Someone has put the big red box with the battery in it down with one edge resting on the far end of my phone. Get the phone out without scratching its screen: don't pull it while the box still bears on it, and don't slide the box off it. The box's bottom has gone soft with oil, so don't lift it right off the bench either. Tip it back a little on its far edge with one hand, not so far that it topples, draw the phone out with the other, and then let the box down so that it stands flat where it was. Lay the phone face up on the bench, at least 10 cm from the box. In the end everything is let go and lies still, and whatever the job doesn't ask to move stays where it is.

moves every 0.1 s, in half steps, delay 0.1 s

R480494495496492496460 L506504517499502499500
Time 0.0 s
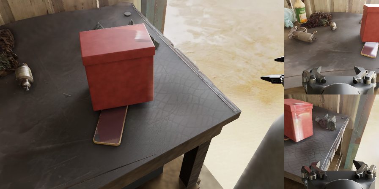C549 R587643396437556554564497577090e686579281 L453642297471556577594501535089e537603179

R460488489493484493460 L510508532497506500500
R436474488496478490460 L515508548497510500500
R429474487494476489460e534486617 L518510553496510499500e425504494
R438474492498480493460e530472610 L513508544496506499500e429494490
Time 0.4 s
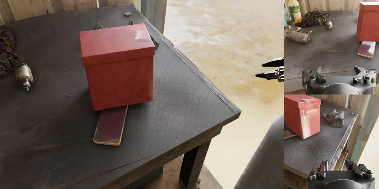C549 R579642393436563544556499583041e689580292 L455644304474558577595501531089e530606180

R440482487498480490466 L518512542496508499500
R435484481496480490482 L519512552496510499500
R426472487498480493500e505480630 L518514553496510499500e407494504
R428474488500482494500e498466637 L518514553496510499500e383470497
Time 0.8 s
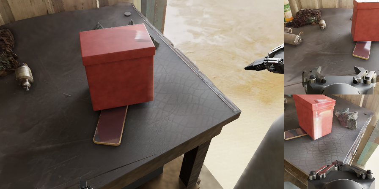C549 R567638391435568534545499589000e693578314 L458646314479561576597501525089e515606180

R428482483498482493500 L521518551494510497500
R429482484498484493500 L519516549496510499500
R428478485501486496500e468454633 L518518551494510500500e394476528
R426480487501488496500e457440634 L518520551493510499500e387474538
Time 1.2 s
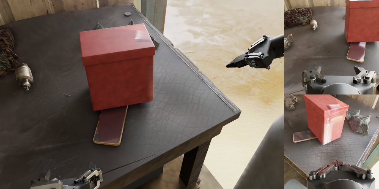C549 R554634388435571527537499593000e690572339 L462649325485564576598501519089e493602183

R430486483500488494500 L516518549494510500500
R429484487501490499500 L516520549494508500500
R428484488503494500500 L516520552496508499500e417488556
R433488488 L515520548494510500500
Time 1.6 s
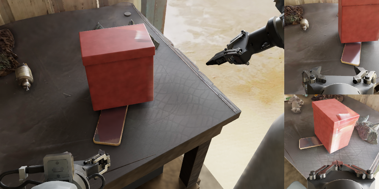C549 R539630386434571523533500594000e680561363 L466653336490567574599500513089e474600192

R430490485503496500500 L513520549494510500500
R428488488504498504500 L516520552494508500500
R432492487503498503500 L512522548494508500500e443490564
R431494488501502504500 L513524546494510500500
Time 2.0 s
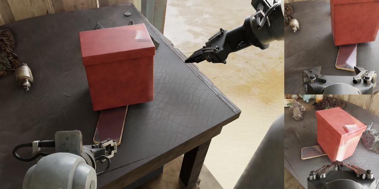C549 R525627385432569524534500594000e664550380 L469657346495569572600500506089e461599205

R426492493504506507500 L509524551496508501500
R431498488504504507500 L513522549494508500500
R431500488504506507500 L513524549494508500500e460490570
R428502494506510508500 L511526549496510501500
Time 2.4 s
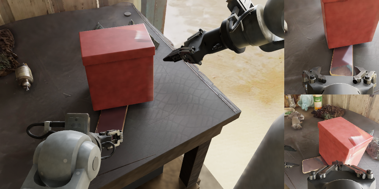C549 R512625385430564530539499592000e644544392 L473661356500572569600500500089e453599218

R428502491504510510500 L512526548496510501500
R433510494504510510500 L511528544494508500500e475494565
R439512499506512511500 L509526539494506500500e477490561
R448514499506510508500 L505522535496506501500
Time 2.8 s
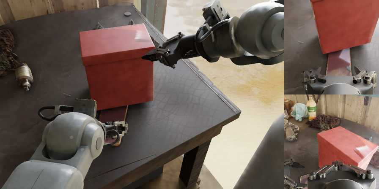C549 R498624386428557540549499587000e624545399 L476666366505574567600500493089e448599231

R456514496504508507500 L505516530
R470508496503506506500 L500512517499502501500
R479510499503504503500 L503512511497502500500e483478529
R480508506503506503500 L502510513497502500500e478470531
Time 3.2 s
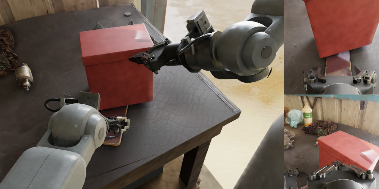C549 R491626387428552547554499584000e611549401 L477669371507575566600500490089e447600238

R483508506501506504500 L497508511
R484506502501504504500 L499508510499502501500
R489506503503504503500 L503508508
R489506503 L500506508e485474524
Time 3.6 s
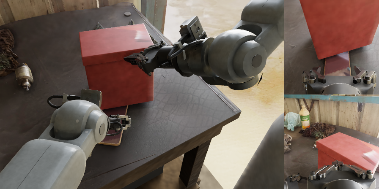C549 R488627389429549550558499582000e605552401 L478671373507576565599500489089e444596243

R489506503501502501500 L502506507499502501500e481466526
R489504506501504504500 L496504507
R492504503 L497504506
R497504500 L501504504
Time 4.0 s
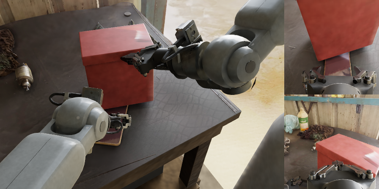C549 R486628389429547552559500581000e602553401 L478672374507576564599501488089e442593246

L499502501e492484509
Le493484507
L496500499
hold
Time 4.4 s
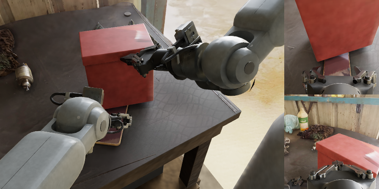C549 R486628389429547553559500580000e602554401 L478672375508576564599500488089e441591248

hold
hold
hold
hold
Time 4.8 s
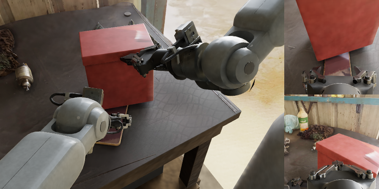C549 R486628390429547553559500580000e602554401 L478672375507577564599501488089e442591248

hold
hold
R496502510 L501508504
R493506521 L503514508
R495500526 L503520508
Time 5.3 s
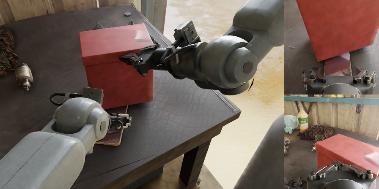C549 R485628391429546552559500581000e602554401 L478673375507576564599501488089e441591248

R499496524 L503520503e492482520
R499490527 L503516500499502499500e489476520
R499492524 L497508500
R500494520 L499506501
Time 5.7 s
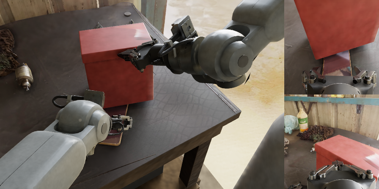C549 R484628393428547552559500581000e604553401 L478676376508577564599500488089e440589251

R502494518 L501506501
R500494520 L501506501e493482516
R502494521 L503506500e492478517
R500494520 L500506500
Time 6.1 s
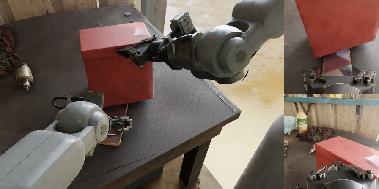C549 R483627395428547552559500581000e605552401 L479677376508576564599500488089e440588252

R500494517 L501504501
R502496513
R502498510 Le497492509
R503498508 Le499492507
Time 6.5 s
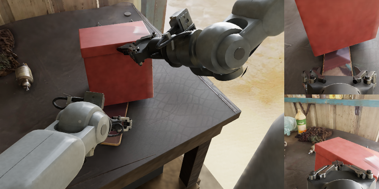C549 R483626397429547552559500581000e606552401 L479678376508577564599500487089e439586253

R503498508
R503500506
hold
hold
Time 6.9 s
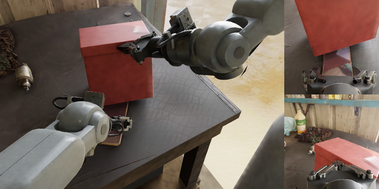C549 R483626398429547552559500581000e606552401 L479678376508577564599500487089e439586254

L500502500500500500474
L500500500500500500474
L500500500500500500482
L500500500500500500488
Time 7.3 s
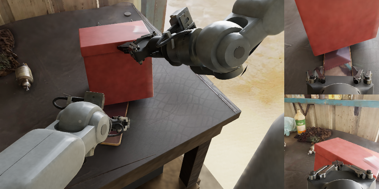C549 R483626398429547553559500581000e606552401 L478678376508577564599500487076e439585254

L500500500500500500488
L500500500500500500488
L498498484
L497494469
L495492448
L495492436
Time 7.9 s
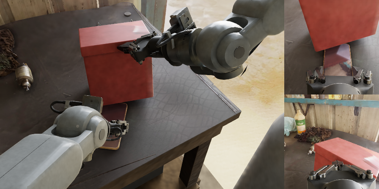C549 R483626398429547553559500581000e606552401 L477677371508577563599500488076e439584250

L498496451
L487492456
L471486452e498466448
L457488444
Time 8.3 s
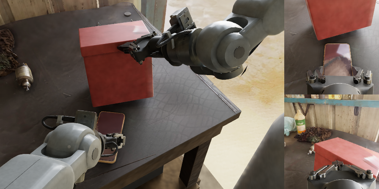C549 R483626398429547553559500581000e606552401 L475677360508577563599500487076e438580240

L451486458
L442488468
L432490473
L455494484
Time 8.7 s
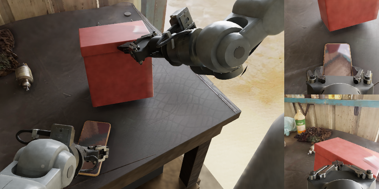C549 R484626398429547553559500580000e606552401 L465675351509577563599500487076e439574230

L455496487
L443494484
L419496477
L450496488
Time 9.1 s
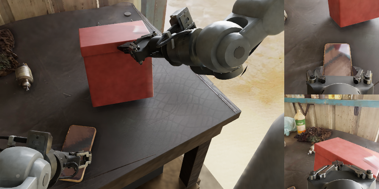C549 R484626398429547553559500580000e606552401 L454674347509577563599499487076e440571225

L452500489
L443500487
L426502484
L448500491
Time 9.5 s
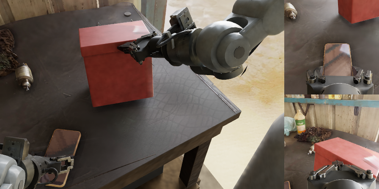C549 R484626398429547553559500580000e606552401 L444675344509577563599499487076e440569223

L459502494e504508493
L463504495e503510494
L465506493
L472504495
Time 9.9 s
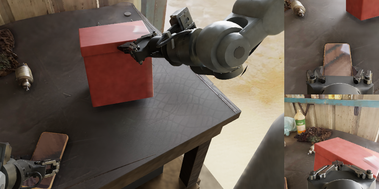C549 R484626398429547553559500580000e606552401 L436676342508577563599500487076e441570222

L477502497
L482500499
L487502502
L487504502
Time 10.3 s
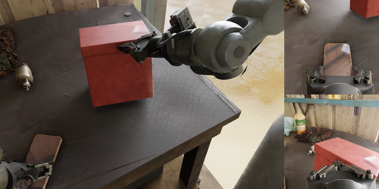C549 R484626398429547553559500580000e606552401 L432677341508577563599500488076e441570222

L489504500
L490506499
L492506500
L494504500
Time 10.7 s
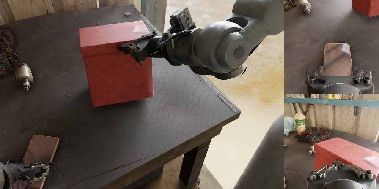C549 R484626398429547553559500580000e606552401 L430678341508577564599500488076e440571223

L497500500
hold
hold
R501504487 L497500500500500500514
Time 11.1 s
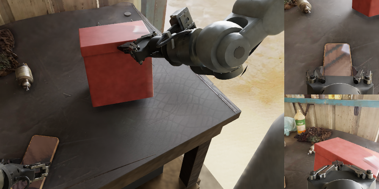C549 R484626398429547553559500580000e606552401 L430678341508577564599500487076e440571223

R504510476 L497500500500500500514
R505516457 L499492499500500500511
R506520450 L501482499
R506522453 L500468497
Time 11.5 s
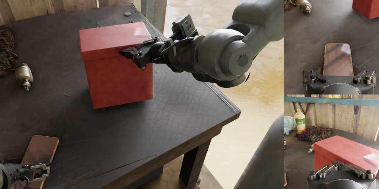C549 R485628394429547553560499580000e604553401 L430677341508577564599500487089e440570222

R504520459 L500458494
R502518463 L498454490
R502518466 L500456489
R507500467 L500456486
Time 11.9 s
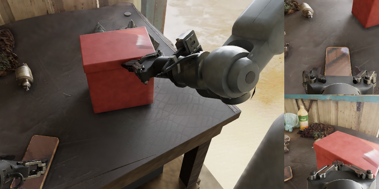C549 R487632386429547553560499580000e600556401 L430669339508577564599500488089e442567218

R512482467 L500458483
R513466452 L498460482
R518456445e476478496 L500460480
R511464452e476476496 L500472486
